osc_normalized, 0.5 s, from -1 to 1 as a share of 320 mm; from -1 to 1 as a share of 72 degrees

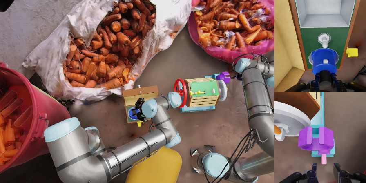R 515 -499 124, -2 34 -94, 100 6 0, 37. L 286 115 138, -8 61 -78, -99 -14 -1, 25. Camera 136 112 1256, 24 -1 -97, -2 -100 1

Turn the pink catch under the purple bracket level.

[-0.026, 0.034, -0.097, 0.000, -0.002, -0.002, 0.19, -0.001, -0.001, -0.032, 0.000, 0.000, 0.000, 1.00]
